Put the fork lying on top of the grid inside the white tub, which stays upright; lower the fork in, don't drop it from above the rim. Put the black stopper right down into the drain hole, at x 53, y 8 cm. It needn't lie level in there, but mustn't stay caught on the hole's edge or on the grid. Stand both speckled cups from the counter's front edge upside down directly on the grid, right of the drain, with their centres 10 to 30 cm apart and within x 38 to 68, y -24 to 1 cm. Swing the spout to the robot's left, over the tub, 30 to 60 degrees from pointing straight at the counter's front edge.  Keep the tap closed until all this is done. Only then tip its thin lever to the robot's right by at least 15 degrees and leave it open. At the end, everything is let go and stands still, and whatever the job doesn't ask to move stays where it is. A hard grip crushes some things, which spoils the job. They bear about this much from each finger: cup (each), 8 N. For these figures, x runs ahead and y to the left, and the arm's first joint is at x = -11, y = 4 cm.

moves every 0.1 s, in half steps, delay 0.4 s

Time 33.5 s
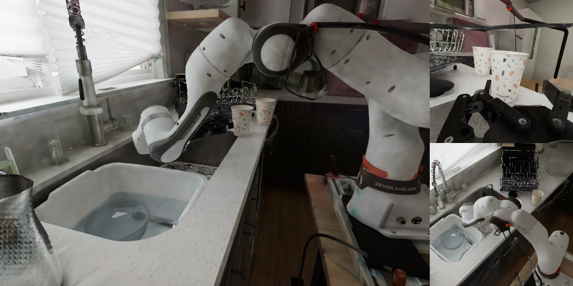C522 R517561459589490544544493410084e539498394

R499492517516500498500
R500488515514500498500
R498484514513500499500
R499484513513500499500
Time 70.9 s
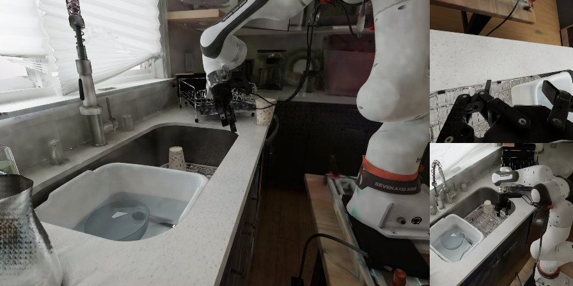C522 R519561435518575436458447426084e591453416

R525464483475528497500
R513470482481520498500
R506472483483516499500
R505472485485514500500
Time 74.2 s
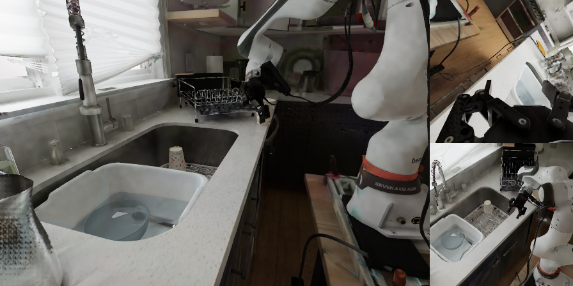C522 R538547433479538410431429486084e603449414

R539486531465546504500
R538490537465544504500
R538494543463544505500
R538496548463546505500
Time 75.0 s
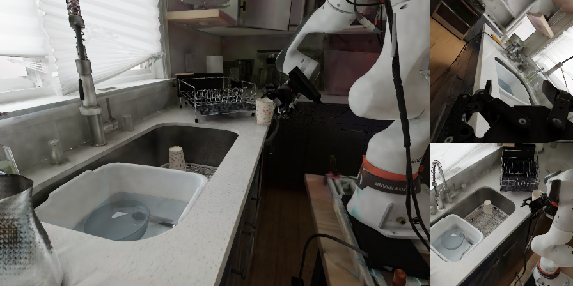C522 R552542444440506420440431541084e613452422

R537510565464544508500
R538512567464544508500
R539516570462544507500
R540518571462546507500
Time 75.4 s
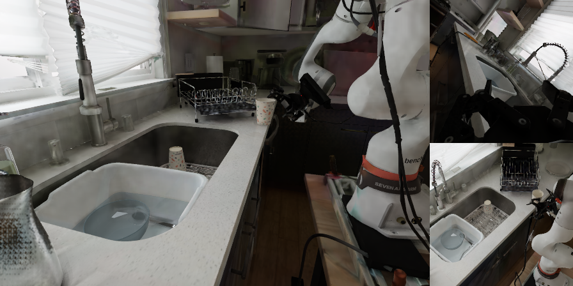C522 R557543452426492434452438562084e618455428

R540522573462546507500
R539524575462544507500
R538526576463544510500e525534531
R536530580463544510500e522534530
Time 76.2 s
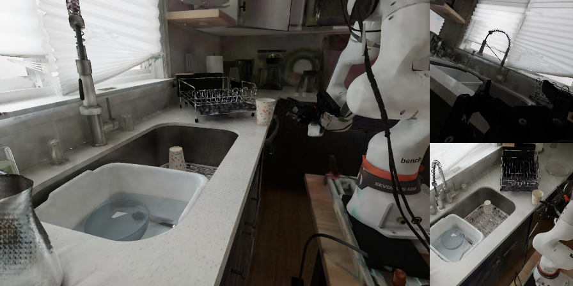C522 R569548476408468479491465593084e629465439

R509528559475528506500
R506528560476526505500
R502528554479524504500
R497526545481520503500
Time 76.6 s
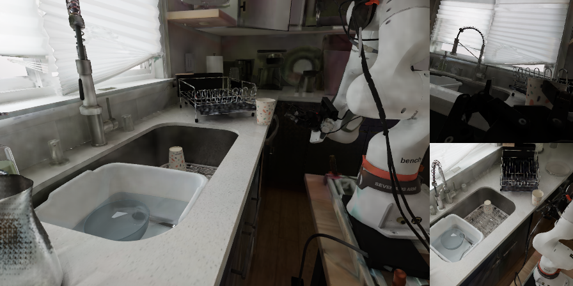C522 R572553487408462500509479597084e632471443

R492526538482516501500
R490526531485514500500
R493524525487512499500
R495522522488510497500
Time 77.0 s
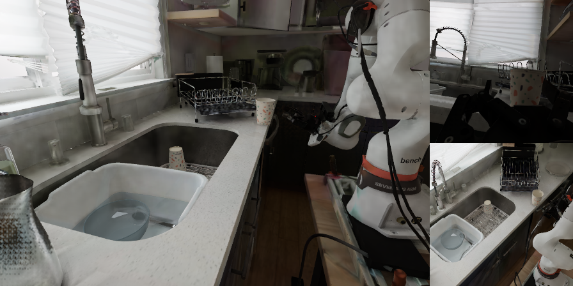C522 R573556496411458515521490597084e633474445

R495522520488508497500
R495520520489508495500
R495520520489508495500
R495520515491508496500
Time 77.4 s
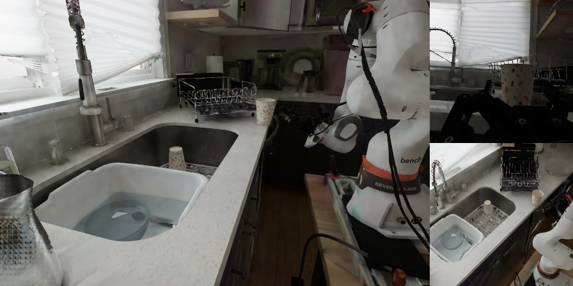C522 R572557500413457522527495596084e633476447

R496518509494506495500
R497516503494504495500
R497516501494504493500
R499514502496502494500
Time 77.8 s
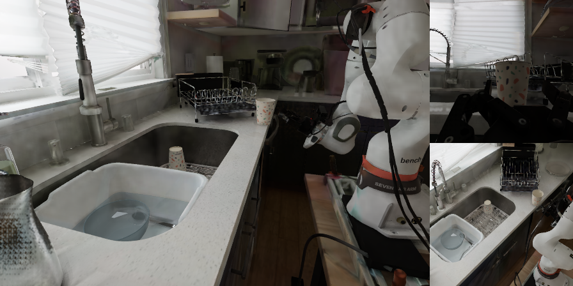C522 R572558503414457526530498596084e633476447

R499514502496502494500
R497510501495502496500
R498506499
hold
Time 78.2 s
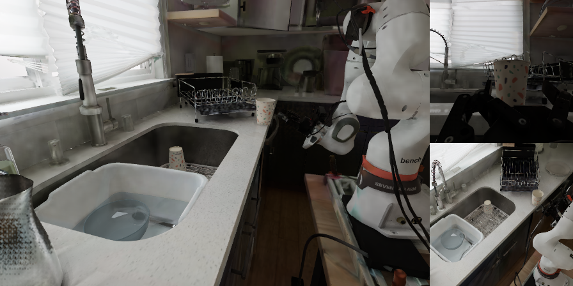C522 R571559503414457527530499595084e633477447

hold
hold
R501496498
R500496500
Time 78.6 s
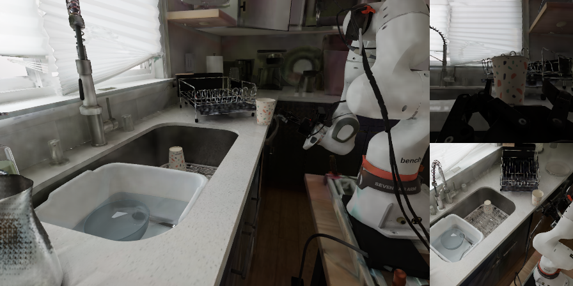C522 R571561504413459528531500595084e633477447

R500496500
R500496500
R500496500
hold
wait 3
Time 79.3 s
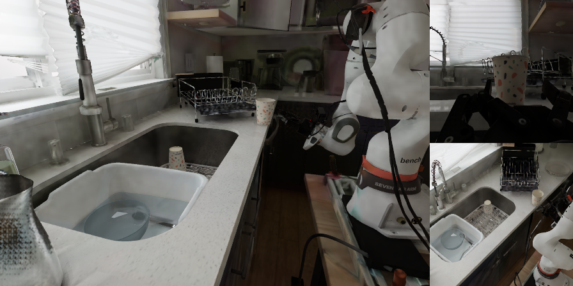C522 R571561503413459528531500595084e633476447

hold
hold
R482498505
R465496510500498500500
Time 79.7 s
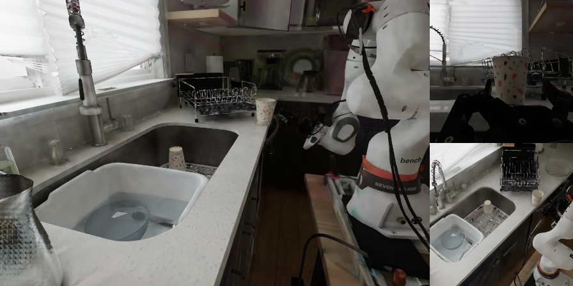C522 R571560503413459528531500595084e633476447

R453494512
R449494510500496500500
R454496510
R458500510
R462502511
R465504510
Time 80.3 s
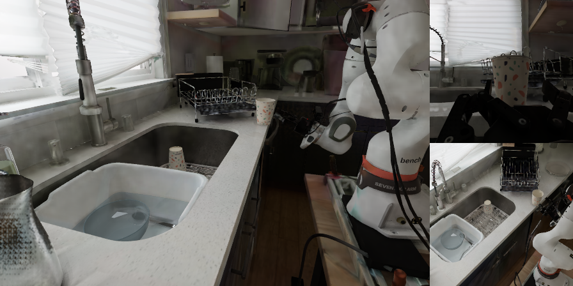C522 R566559505413459528531501595084e631476447

R466504511
R468504512
R470502513
R470504513
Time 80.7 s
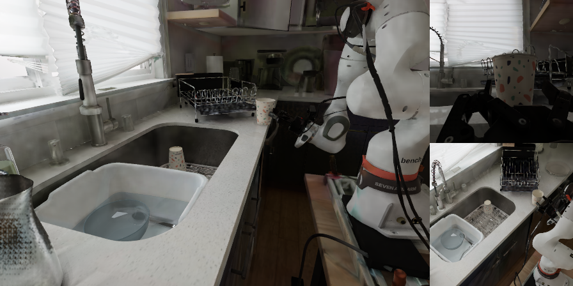C522 R561559506413459528531501595084e630475447

R473504512
R475504511
R478504510
R482504510
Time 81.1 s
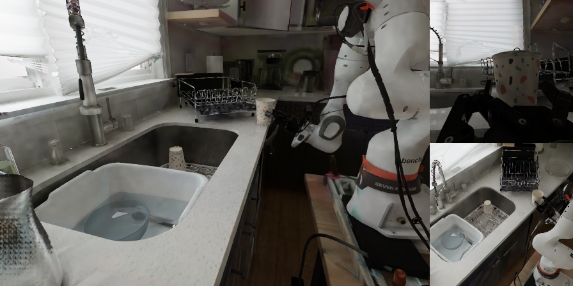C522 R558559507413459529531501595084e628475448

R486506507503496499495
R489506506503496499495
R490506507
R491506505
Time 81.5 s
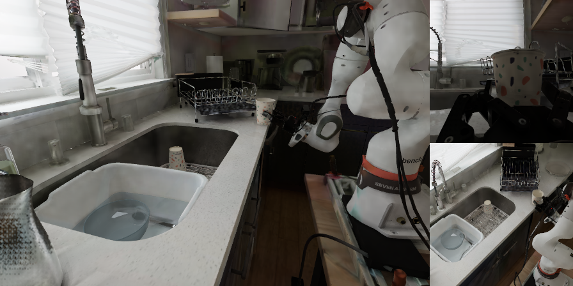C522 R555559507413459528531501595084e627475448

R489506504
R492508503
R495508502
R499508502
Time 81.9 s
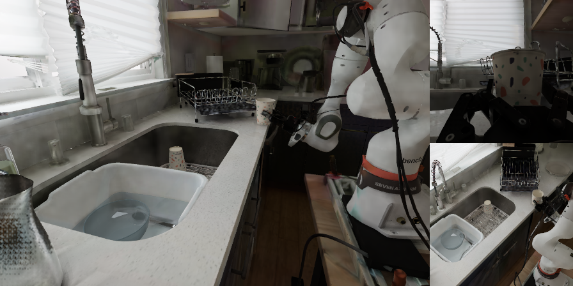C522 R555558508413459528530501595079e627475448

R504508502
R504506502
R504454500
R503402499
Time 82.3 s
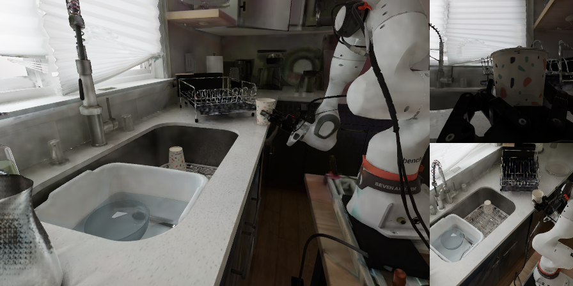C522 R553559508412459526529500596079e626476448

R486394487507498494500
R472404474514496489500
R464428462516496485500
R468458464510498487500
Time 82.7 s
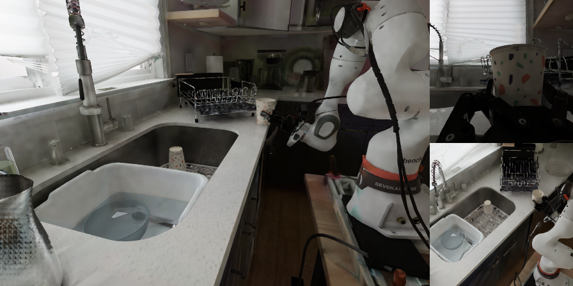C522 R554557509413459526529500596079e625474447

R473474464510500487500
R476484465511500490500
R480486467511500490500
R481486469513500491500
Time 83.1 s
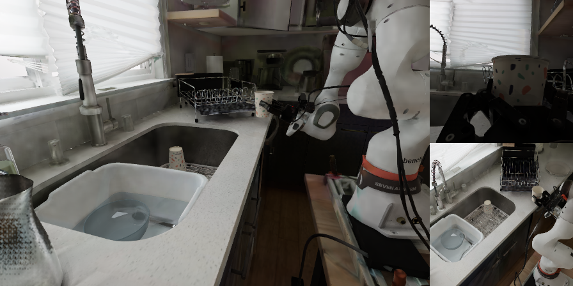C522 R550546508411460521526493596079e623467442

R481484469514500489500
R480484467514500489500
R481484465514500489500
R484486467511500490500
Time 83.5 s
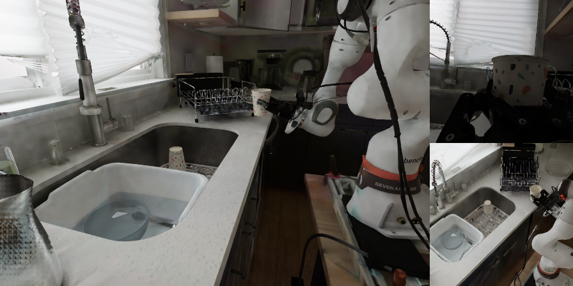C522 R547544506409462519524490596079e621464439

R489488471510500492500
R494490475508500493500
R495492476508500493500
R495494476508500493500
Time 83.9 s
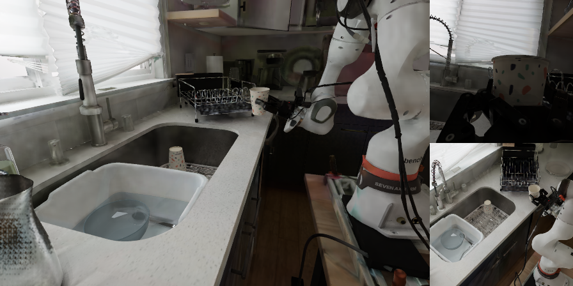C522 R545543504408464517524486596079e620463438

R495494476507500494500
R496494479506500496500
R499494487
R503496493
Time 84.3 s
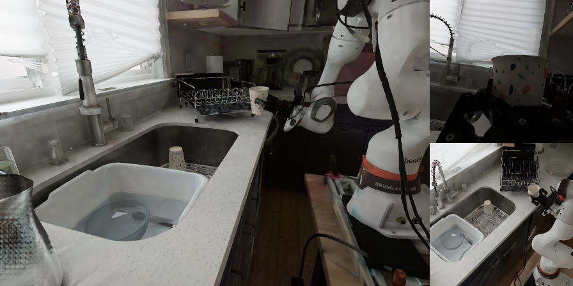C522 R545543503408465517523484596079e619462436

R504498500
R505500502
R503502503
hold
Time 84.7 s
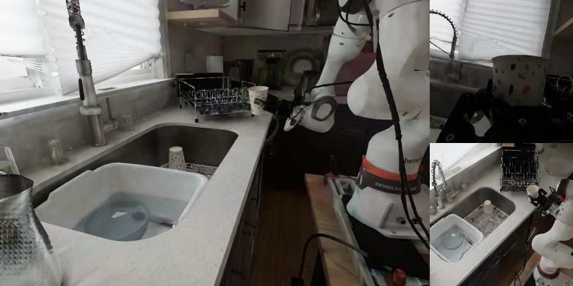C522 R544542501407466516523482596079e619460435

hold
hold
hold
hold
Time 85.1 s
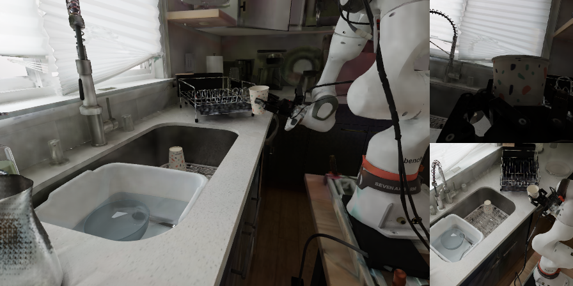C522 R545542501407466516523481595079e619460434

R501504503
R501504503
R473494492509496491500
R447484481518492484500
R444480479519492482500
R427472472525490478500
R421468466529490476500
R422468465529490476500
R415472460529490476500
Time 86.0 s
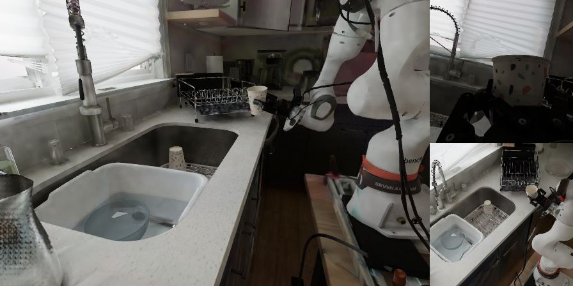C522 R539542499405470512520475595079e618458433

R414476457529490476500
R410478455530490476500
R436482467521494483500
R435488469520494485500
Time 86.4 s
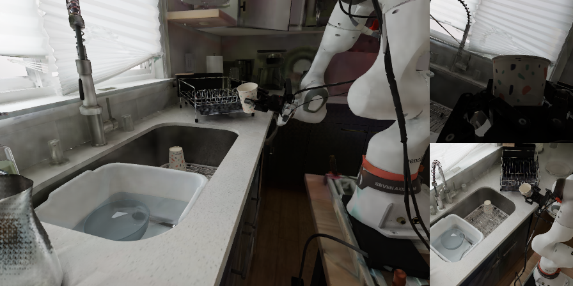C522 R529539495403478504513462592079e614455428

R433494470522496486500
R421498466524496485500
R431496473520498489500
R426496473520498489500
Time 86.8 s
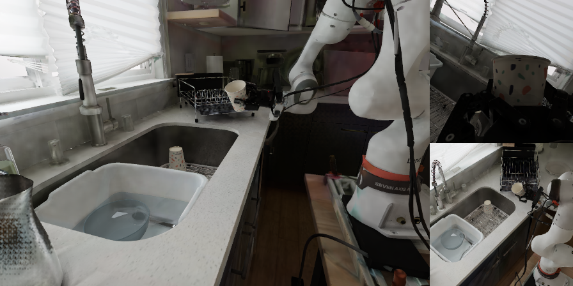C522 R518538489401487497504450587079e609452423

R424498474522500490500
R415502470525500489500
R429498477519500491500
R426502473519500491500
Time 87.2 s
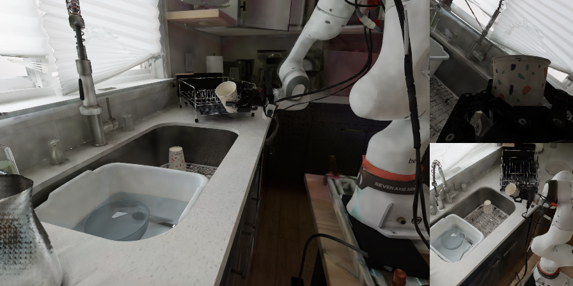C522 R506540483400495491496440580079e605451420

R426506475521500492500
R418510472524500491500
R431506478519500493500
R426512480519500491500
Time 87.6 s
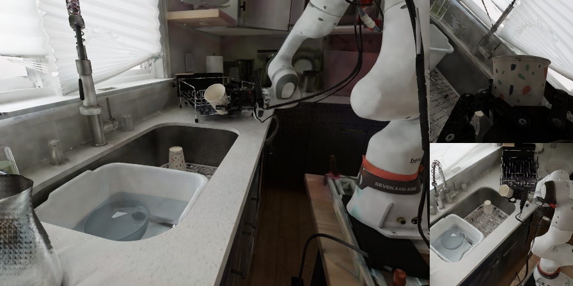C522 R497542478401501489491433573079e602451418

R422520483521502492500
R412528480524502491500
R426524484518502495500
R424532483519500493500
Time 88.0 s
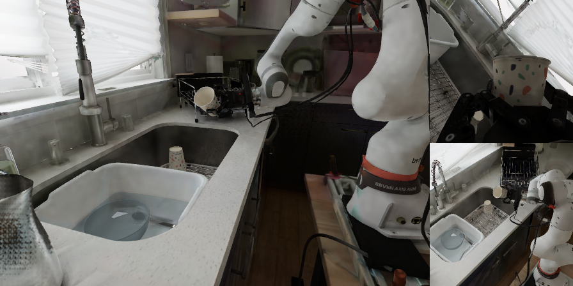C522 R486545473401509487485425564079e599451417

R424540488520502494500
R416548486524502491500
R428538489518502495500
R429546488519502493500
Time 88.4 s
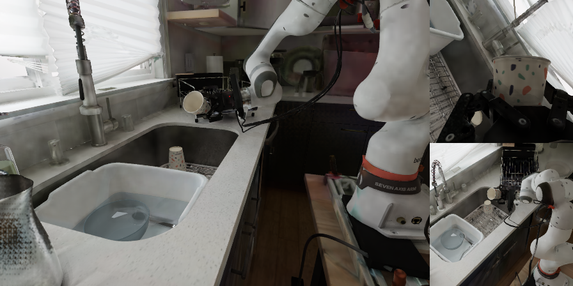C522 R476550469402515487480419555079e595452418

R430554490521502492500e450532519
R426564489524502491500
R437552489519502493500
R437558489519502491500
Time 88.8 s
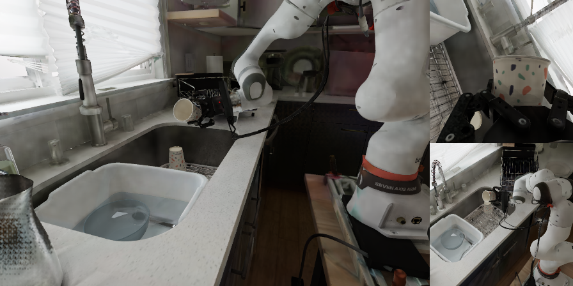C522 R467556465403522488475414545079e590455421

R437564494522502490500
R434574495527502488500
R443560496522502490500
R443566494524500491500
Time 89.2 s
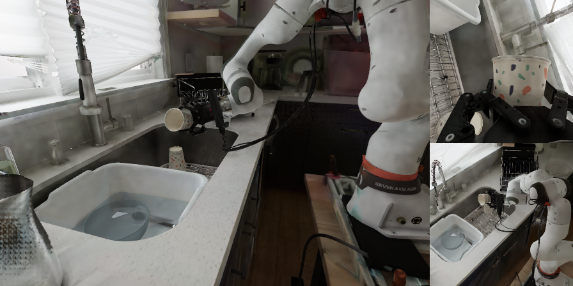C522 R460563462404527489471411536079e585459423

R443572496527500488500
R441578495530500487500
R439584494533500486500
R442582493533498486500
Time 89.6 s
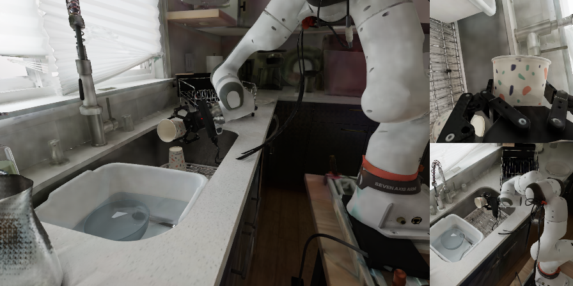C522 R453572460406533491465409524079e578464425

R448576499530498487500
R457558503524500491500
R464548506520500494500
R470542508520500494500
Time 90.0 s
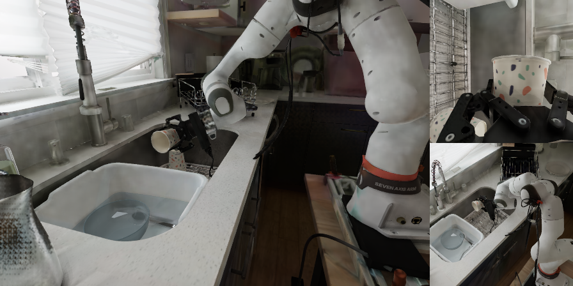C522 R447583458409541495459409509079e571470426

R474538508518500495500
R475534506516500494500
R479530504513500495500
R479526502513502495500
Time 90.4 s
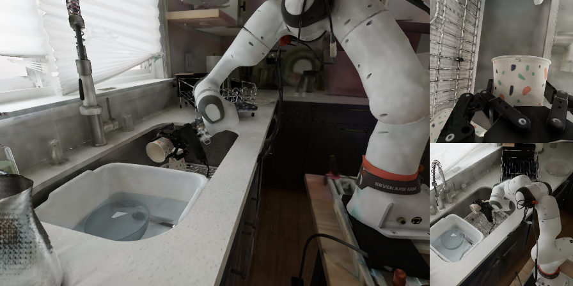C522 R443590457410544498456410498079e566476426

R479526502512502497500e470518480
R479524502512502497500
R482522501511502496500
R485514500508502497500
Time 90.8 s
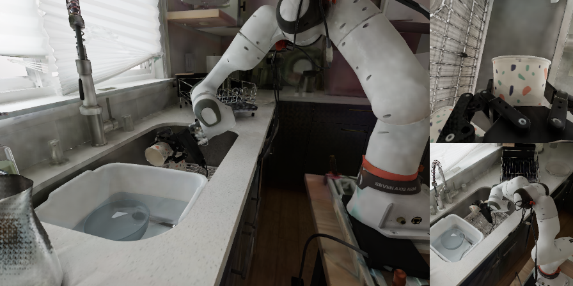C522 R441594458411546499454412490079e562479426

R488510501
R490506502
R492506503
R492506503
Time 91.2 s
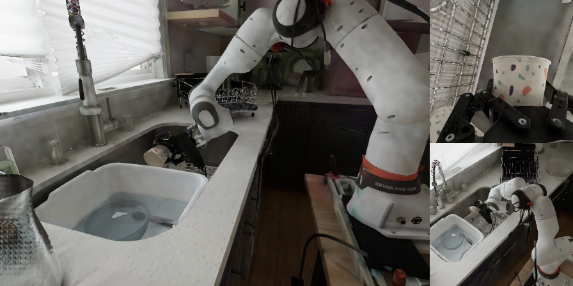C522 R440597457412547500453413487079e561480425

R492506499
R492504499
R496504500
hold
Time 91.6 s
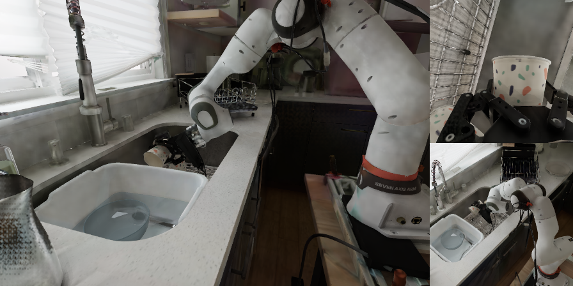C522 R439597458412548502453413486079e560481424

R503500503
R503500503
hold
hold
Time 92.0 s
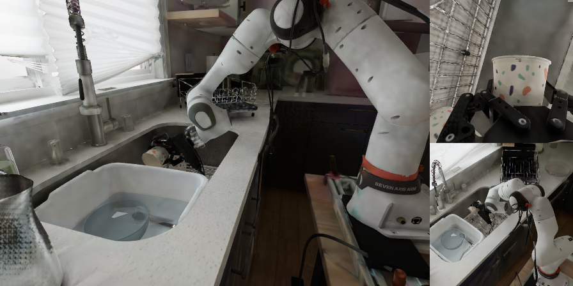C522 R438598457412548502452413486079e559481423

R491526505514496498500
R481552513530492496500
R482552511527492494500
R478566521531490494500
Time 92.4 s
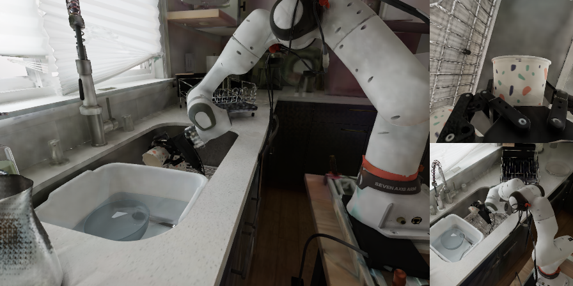C522 R438598458412548503452414485079e558482423

R474572534537490497500
R477560536534492498500
R478554530536488499500
R478544521540482498500
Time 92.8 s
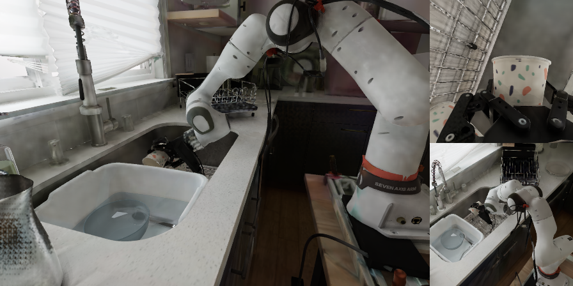C522 R437604459413549506451417473079e555486423

R480526504545476498500
R483512490545472498500
R486500474543466497500
R490490465542464499500
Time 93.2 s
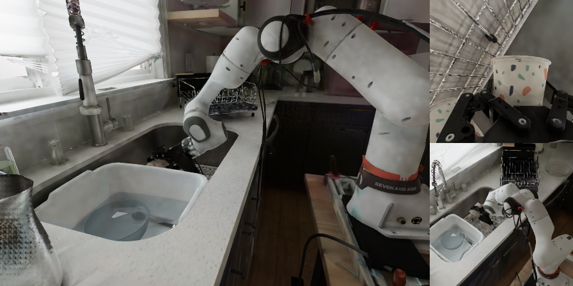C522 R435613464414550510451425455079e551493421

R495490463542460499500
R502490461540458498500
R510494463539456500500
R516498464537454501500
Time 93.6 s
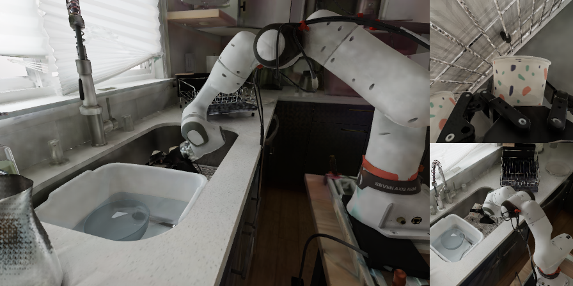C522 R433615462414550509458439433079e548496418

R520500465536454503500e499484482
R524502467534454502500e498486484
R525504465533452504500
R525506463533452504500
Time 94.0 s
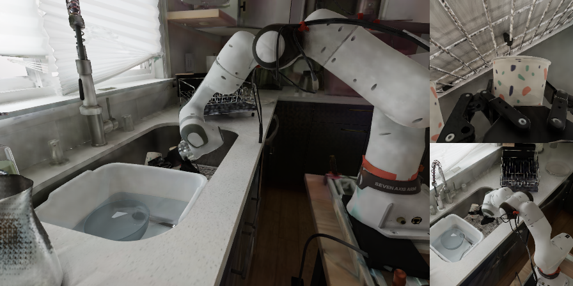C522 R431615458413549502475457413079e546496416

R526508466532452506500
R530510467532452506500
R529512469531452505500
R529512469528456506500
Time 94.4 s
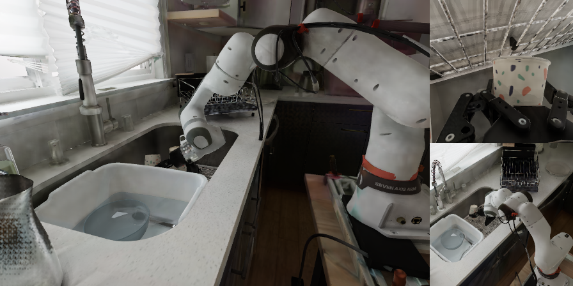C522 R433616455412547492495475403079e546496415

R527512470522464505500
R527512470518466504500
R527512468516466503500
R529512469516466503500
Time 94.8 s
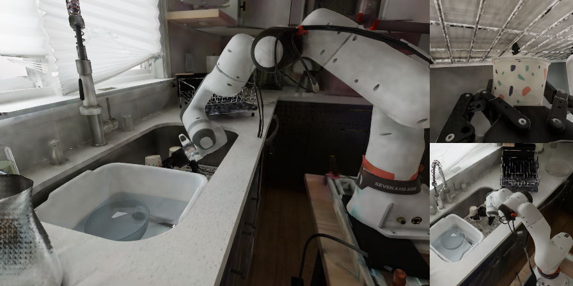C522 R435617453413547482516492402079e546496415

R525508474512472503500
R523508478505480502500
R520506480502486501500
R517504481498490499500
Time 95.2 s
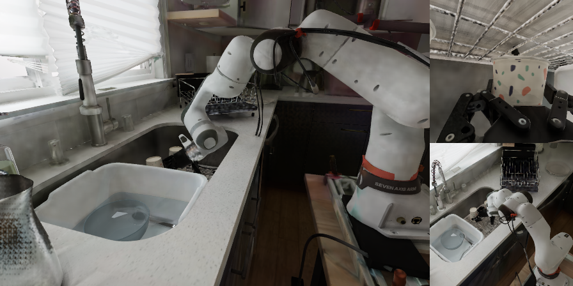C522 R437618451415547476528501404079e546497415

R515504481496492498500
R515504481496492498500
R514502484496494498500
R510500492
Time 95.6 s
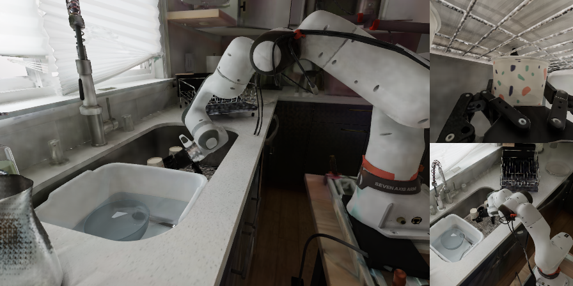C522 R438618451416547474532506406079e546497415

R506498496
R503496499
R501494498
R500494500
